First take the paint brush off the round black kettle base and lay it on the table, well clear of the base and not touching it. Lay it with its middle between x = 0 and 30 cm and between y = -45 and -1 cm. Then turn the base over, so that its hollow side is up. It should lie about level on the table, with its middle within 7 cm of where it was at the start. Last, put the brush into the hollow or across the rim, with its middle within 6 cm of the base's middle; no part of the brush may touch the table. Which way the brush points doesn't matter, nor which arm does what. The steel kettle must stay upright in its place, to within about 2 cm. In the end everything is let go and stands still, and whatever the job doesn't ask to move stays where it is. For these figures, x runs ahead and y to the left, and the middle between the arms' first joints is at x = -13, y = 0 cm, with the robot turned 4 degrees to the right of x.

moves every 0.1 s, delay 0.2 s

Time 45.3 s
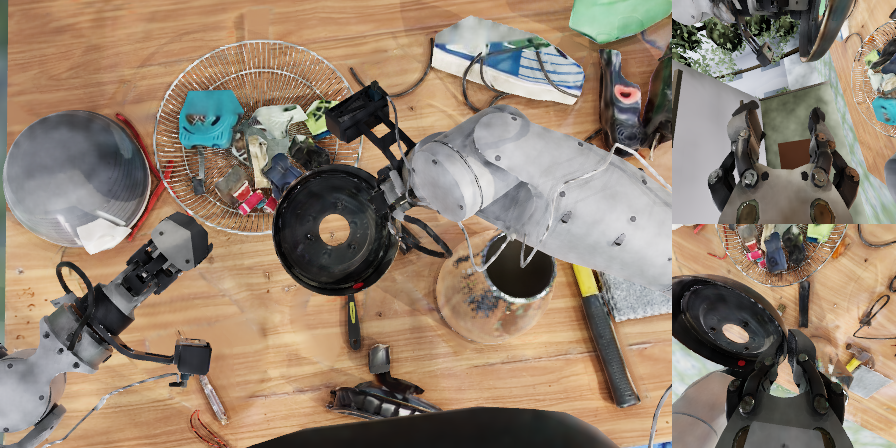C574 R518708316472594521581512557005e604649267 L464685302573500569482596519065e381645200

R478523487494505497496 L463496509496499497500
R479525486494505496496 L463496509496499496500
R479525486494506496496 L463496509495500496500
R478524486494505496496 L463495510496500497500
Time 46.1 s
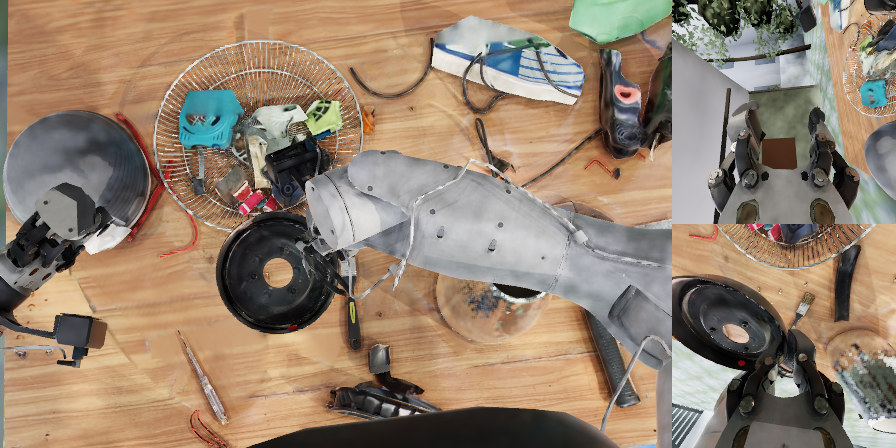C574 R500726305485599507590511542004e582656272 L436681309573500568495600506065e378639198

R484531489493507496496 L474498507497499498500
R485531490493507495496e469508497 L479498506497499498500
R488532491496503497496 L487498504
R492534496 L495499502
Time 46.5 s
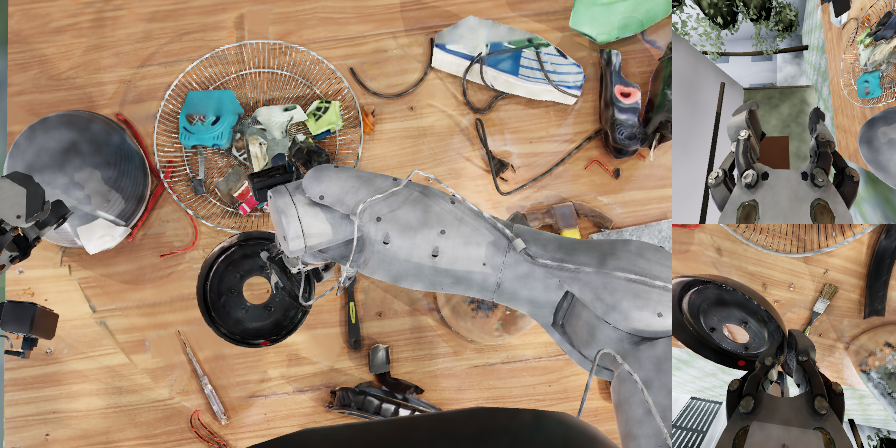C574 R493738300490599499594510532004e570661271 L424680311573500569499600500065e378638199

R495533496
R497521496
R499517498
R501518501
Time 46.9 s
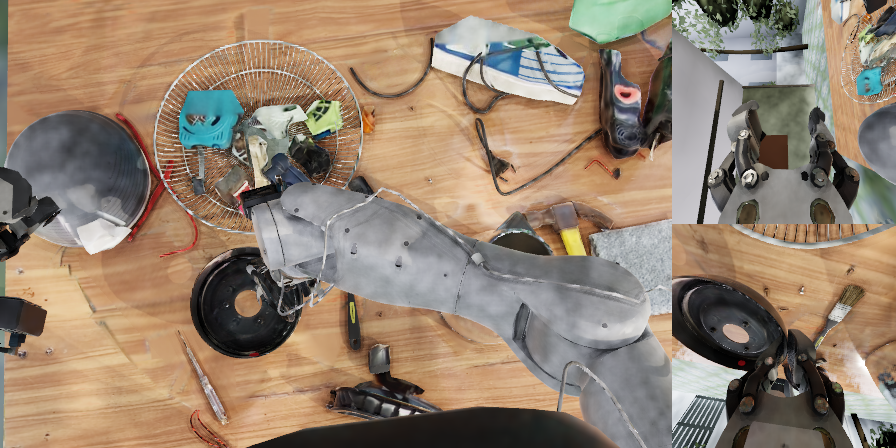C574 R489750297492600497595509531004e563665268 L422680312572500569500600500065e378638199

R501518501
R501514501
R501511501
R501509501
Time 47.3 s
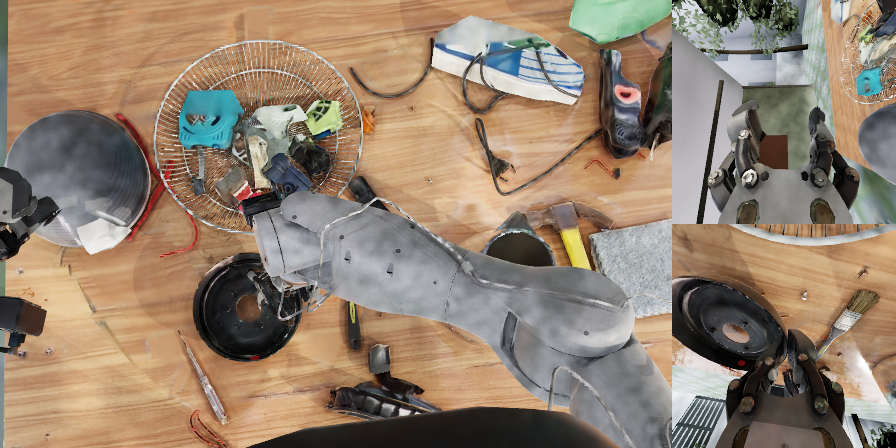C574 R489756297492600497595509531004e560668266 L422680312572500569500600500065e378638199

R501508501
R501508501
R501508501e498507494
R501508501e498507495
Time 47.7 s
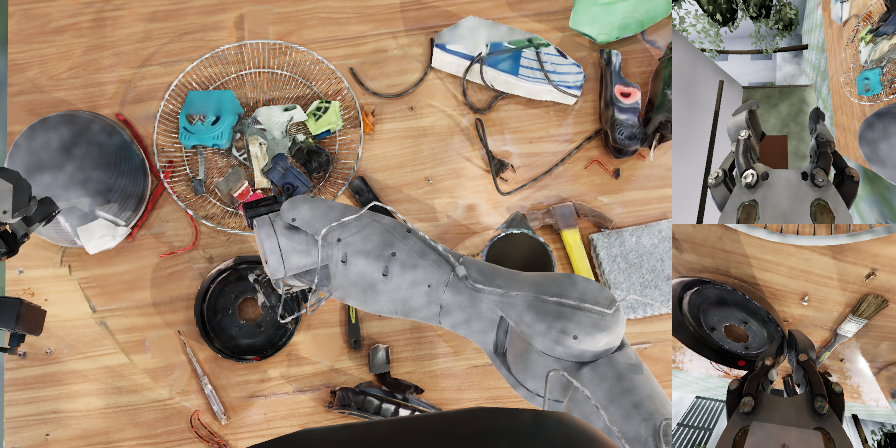C574 R488759297492600496595509531004e559669265 L422679312572500569500600500065e378638199

R500504499
R501502499
R501502499
R501502499
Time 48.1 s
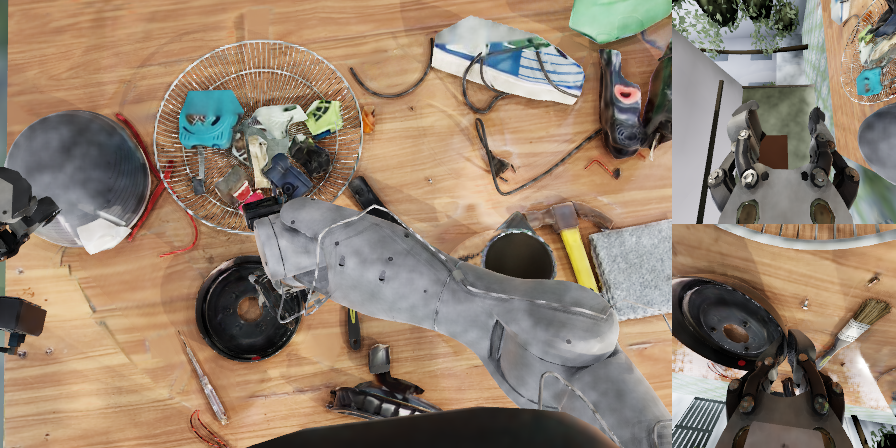C574 R488761297492600497595509531004e557670264 L422679312572500569500600500065e378638199

R501502499
R502502499
R501502499
R501502499
R501501499500501500527
R501501499500501500527
R501500500500500500520
R500498501
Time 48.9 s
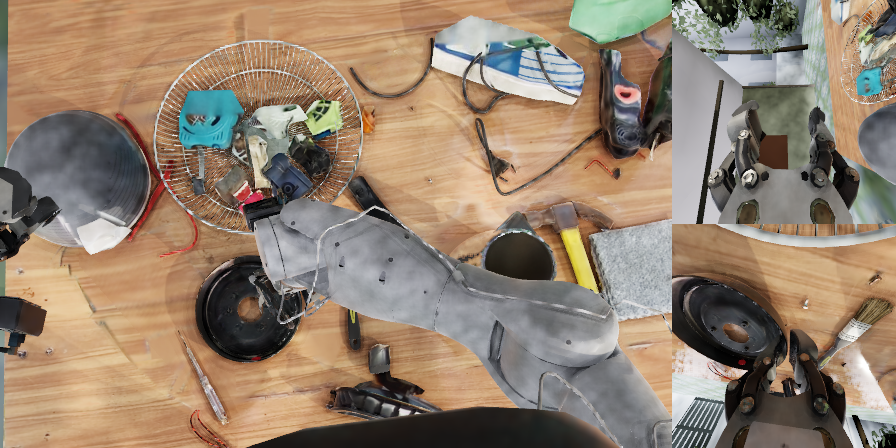C574 R489762297492600497595509530018e558671264 L422679312572500569500600500065e378638199

R500485501
R500473501
R510463498501502500500
R520459493501505499500
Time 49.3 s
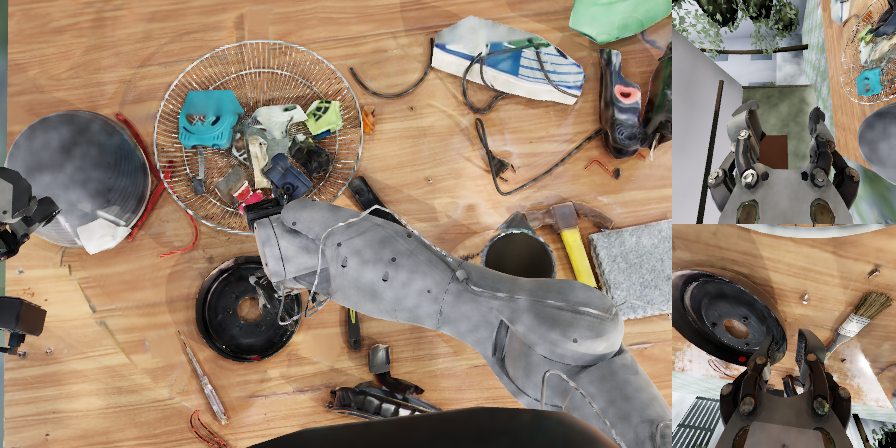C574 R489758296492600497595509530030e560670265 L422679312572500569500600500065e378638199

R529475489501508498510
R530492487501509498510
R530503486500509498506
R521504484498509500500e512543459
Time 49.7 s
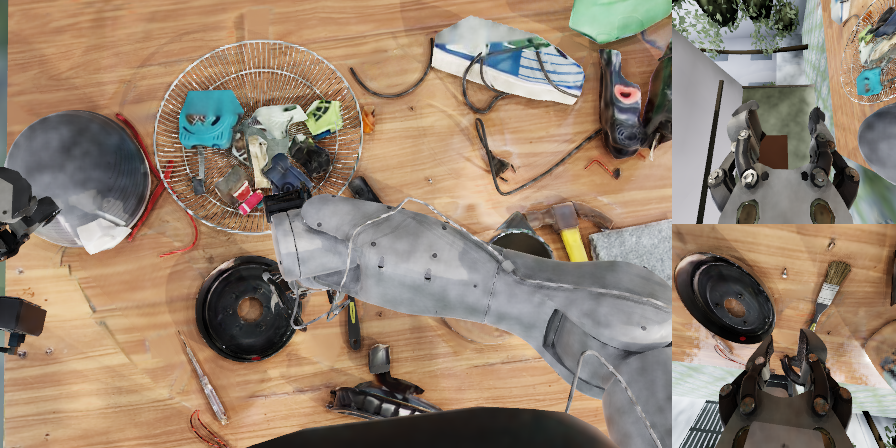C574 R497746294495600499597505522036e571668266 L422679312572500569500600500065e378638199

R516511486498508500500e508528470
R510514490499506500500
R508513494500504500500
R507510495
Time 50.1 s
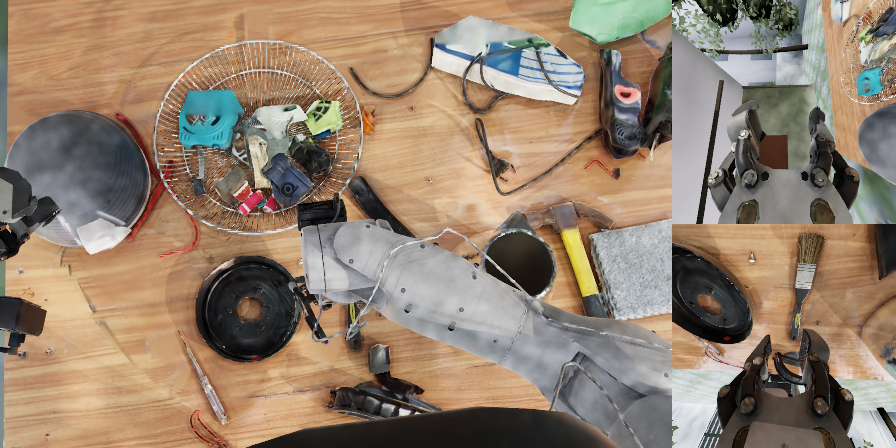C574 R506749290497600500599504513039e577681254 L422679312572500569500600500065e378638199

R506508497500502500500
R505507497
R504506498500502499500
R505506498
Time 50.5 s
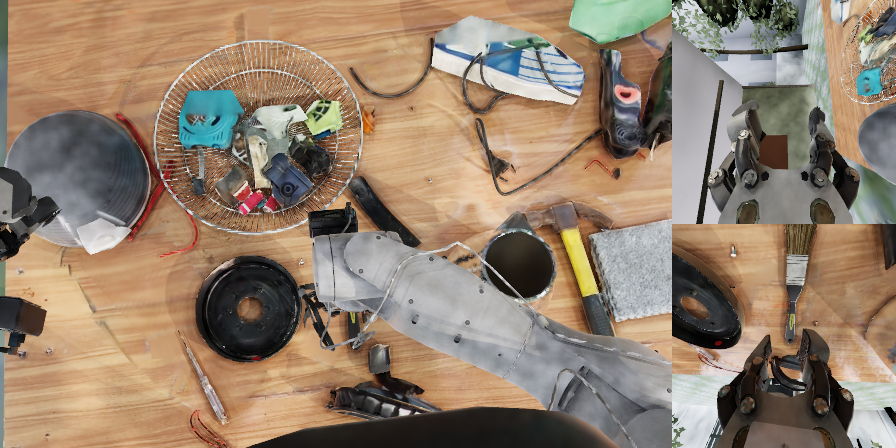C574 R508753288496600500600504509039e578684250 L422679312572500569500600500065e378638199

R503506498500502500500
R503506498
R503503499
R502501500
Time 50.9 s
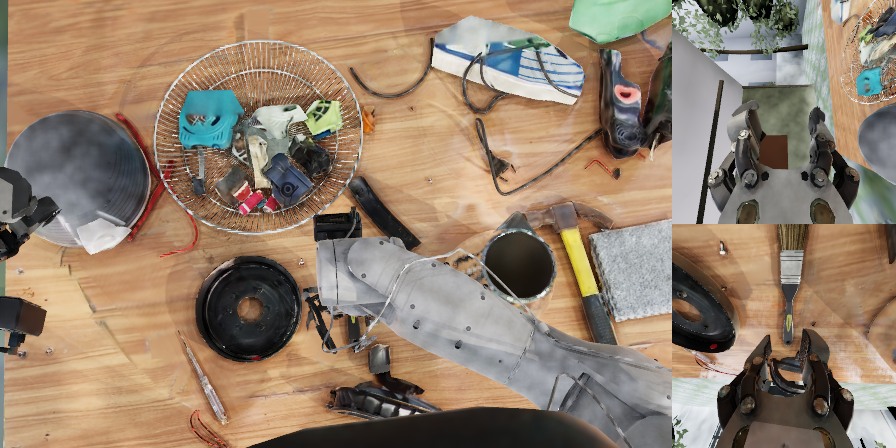C574 R509755288497600500600503507039e578685249 L422679312572500569500600500065e378638199

hold
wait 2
R501507495500501500500
R501514490500502499500
R501518490500501498500
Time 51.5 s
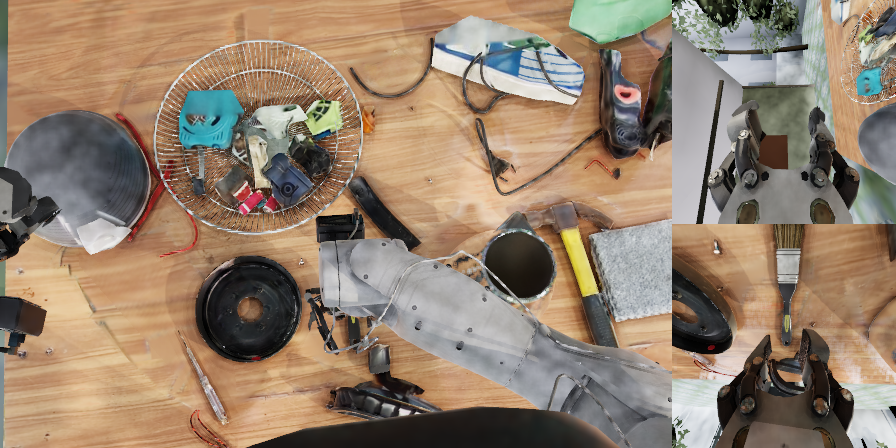C574 R510756287497600500600503507039e578686248 L422679312572500569500600500065e378638199

R499517493499501498500
R500513498
R500510500
R500506500500500499461
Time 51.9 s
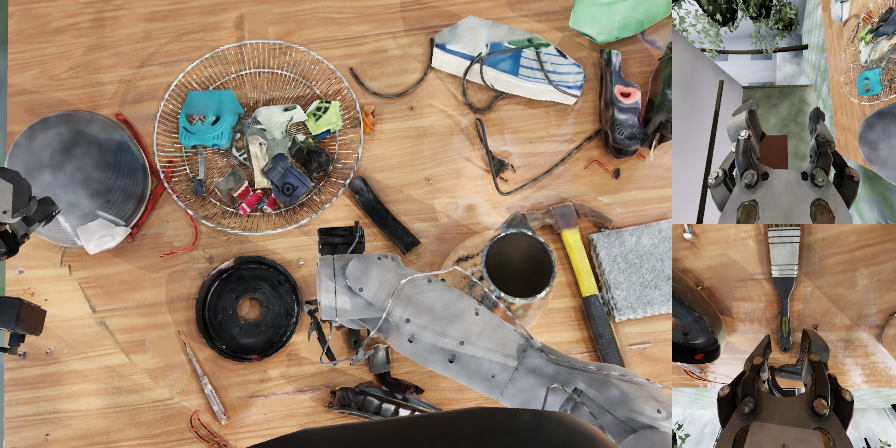C574 R510762285499600500600501505039e577688244 L422679312572500569500600500065e378638199

R499503499500500500461
R499500499500500500474
R500500499500500500484
R500500499500500500484
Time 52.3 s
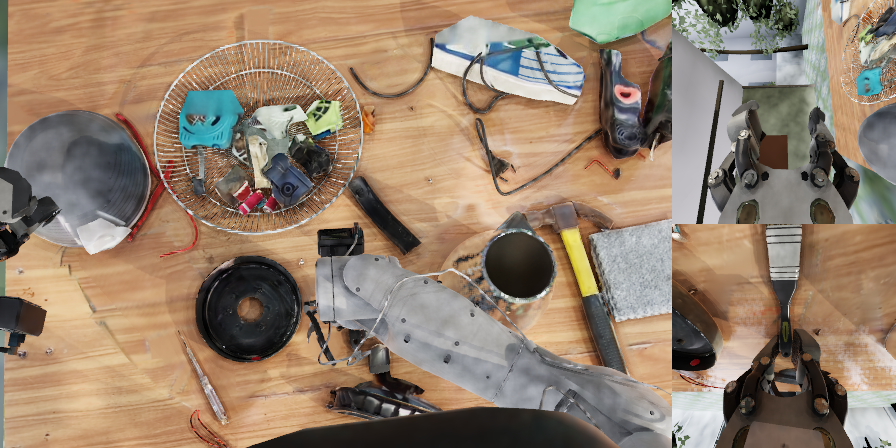C574 R510764285500600500600500505017e576689244 L422679312572500569500600500065e378638199

R500500500500500500484
R499486500500500504490
R499472500500500507490
R499465501500500509490
R500464501500500509490
R500478502500500506490
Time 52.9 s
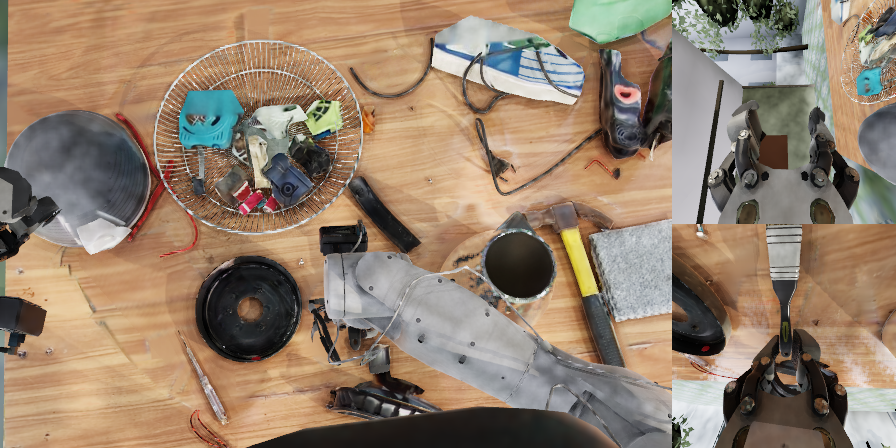C574 R510758284494600499600506505017e579688243 L422679312572500569500600500065e378638199

R500493502
hold
hold
hold
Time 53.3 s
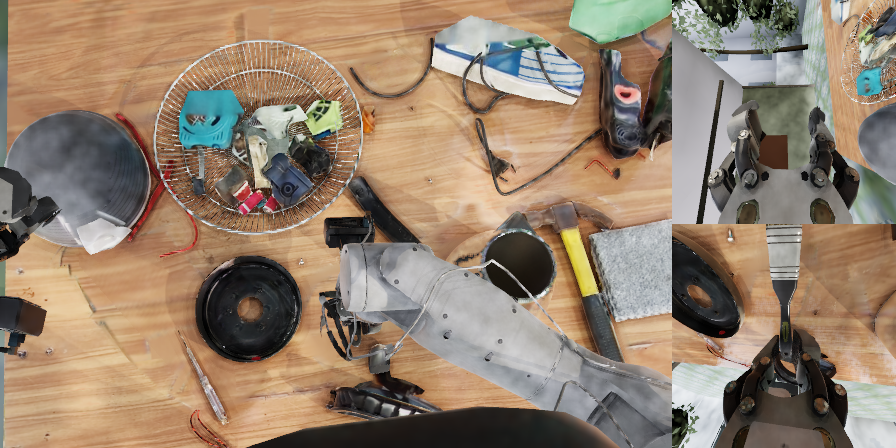C574 R510751285487599499599513505017e584687244 L422679312572500569500600500065e378638199

R496499499500496499490
R491498499500491498490
R484496498499486497490
R481496499499483496490
R479496499499481496490
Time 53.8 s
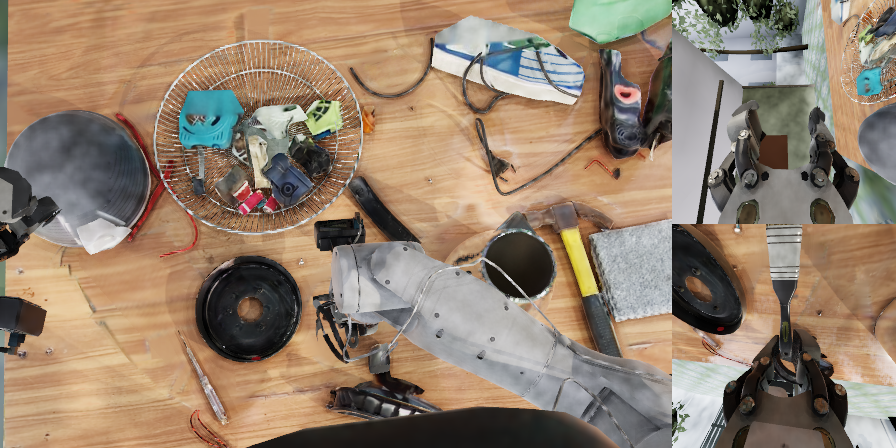C574 R508750284489599497598511514017e582686246 L422679312572500569500600500065e378638199

R480495500500481496490
R481495500500481496490
R481495499500481496490
R481496499500481495490
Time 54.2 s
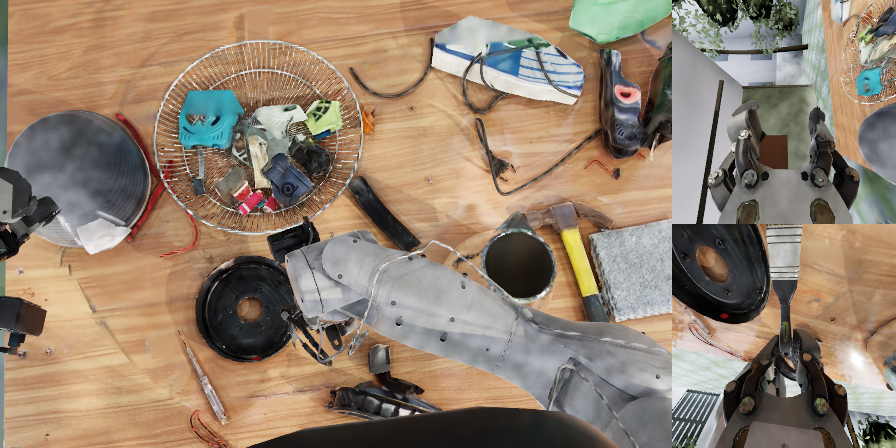C574 R500749282495600493592507539017e574680255 L422679312572500569500600500065e378638199

R480496499499481495490
R481496500499481496490
R482497501500482496490
R485500500500482495490
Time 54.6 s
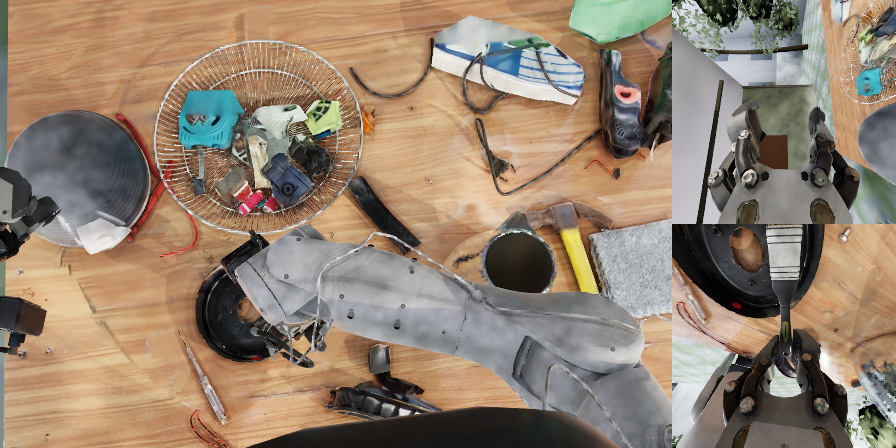C574 R492748281503600491578504563017e563674262 L422679312572500569500600500065e378638199

R486503499500481495490e471482507
R491509500500489497490e479487504
R495513503501496499490
R499514502
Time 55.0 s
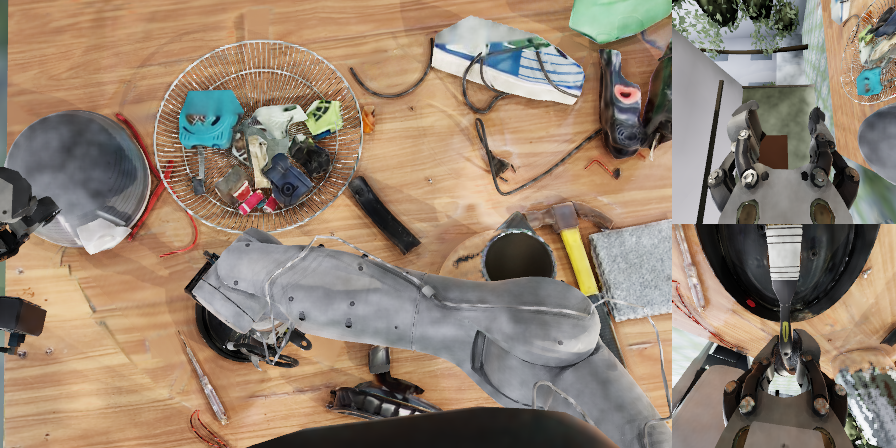C574 R485748279510599491560501580016e552668264 L422679312572500569500600500065e378638199

R498511499
R498509499500499499490e491493502
R498508500e491490503
R500506504
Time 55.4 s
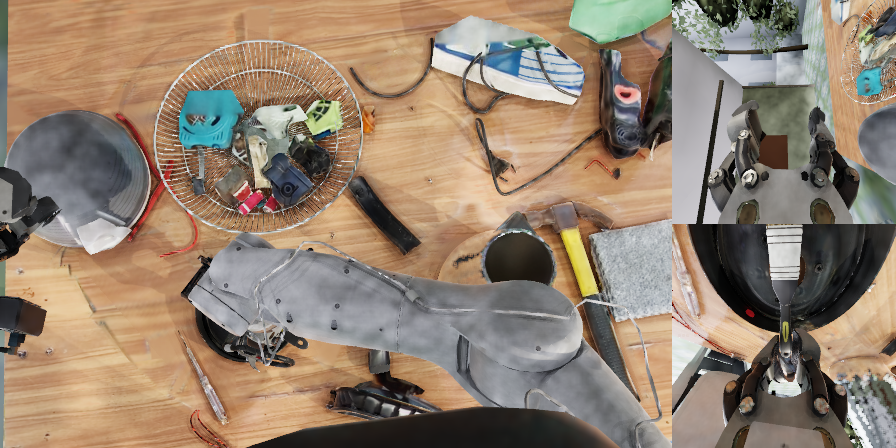C574 R484753280510599492558501581016e549668263 L422679312572500569500600500065e378638199

R500507503
R498507500500499499490
R499505499
R499502500e497494503
